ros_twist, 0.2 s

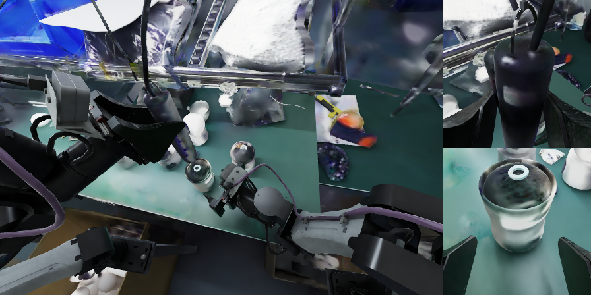R 216 69 204, 46 88 -10, 88 -47 0, 87. L 248 122 469, 75 -65 10, -66 -75 0, 46. Camera 60 -24 695, 49 16 -86, 13 -99 -11

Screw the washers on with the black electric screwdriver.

right_twist: {linear: {x: -0.036, y: -0.082, z: 0.080}, angular: {x: 0.01, y: 0.00, z: -0.02}}
right_gripper: {position: 0.087}
left_twist: {linear: {x: 0.000, y: 0.000, z: 0.000}, angular: {x: 0.00, y: 0.00, z: 0.00}}
left_gripper: {position: 0.002}
